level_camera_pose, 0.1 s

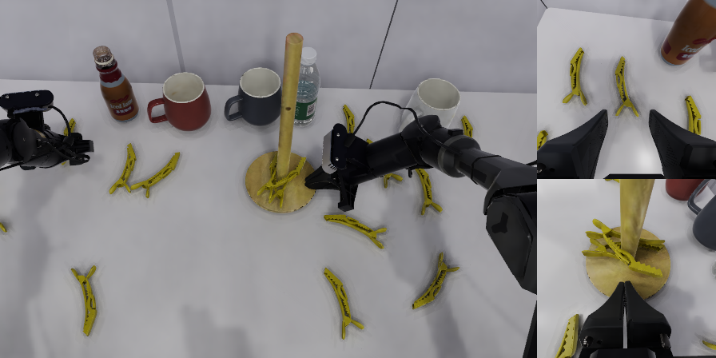R 95 672 413, -72 69 9, 9 -3 100, 0. L -360 648 455, -7 85 52, 99 0 13, 54. Camera 695, 2 85 53, 100 -2 0
R524668353428569509509497600000 L410662364493585552599500513054

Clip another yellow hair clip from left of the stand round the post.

R525672352430571507509499600000 L409668365493585553599500513055
